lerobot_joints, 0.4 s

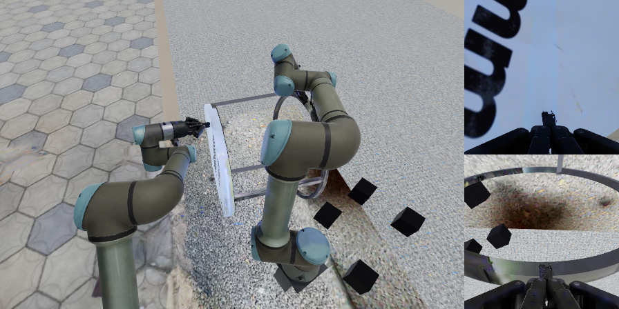R joints 51 -75 84 -113 -121 66, 499 -664 621, -17 -52 -84, 95 -32 0, 1. L joints 62 -43 77 -181 -152 29, 657 -213 575, -5 -96 -26, 100 -5 -1, 1. Camera -69 118 1321, 53 -34 -77, -54 -84 0
{"right_j1.pos": 50.7, "right_j2.pos": -74.6, "right_j3.pos": 83.9, "right_j4.pos": -112.6, "right_j5.pos": -120.9, "right_j6.pos": 66.3, "right_grip.pos": 1, "left_j1.pos": 62.1, "left_j2.pos": -43.4, "left_j3.pos": 76.5, "left_j4.pos": -181.0, "left_j5.pos": -151.6, "left_j6.pos": 29.4, "left_grip.pos": 1}

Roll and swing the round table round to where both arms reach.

{"right_j1.pos": 50.6, "right_j2.pos": -74.1, "right_j3.pos": 83.5, "right_j4.pos": -112.3, "right_j5.pos": -121.0, "right_j6.pos": 66.4, "right_grip.pos": 0, "left_j1.pos": 61.9, "left_j2.pos": -43.4, "left_j3.pos": 75.9, "left_j4.pos": -180.8, "left_j5.pos": -151.9, "left_j6.pos": 29.5, "left_grip.pos": 0}
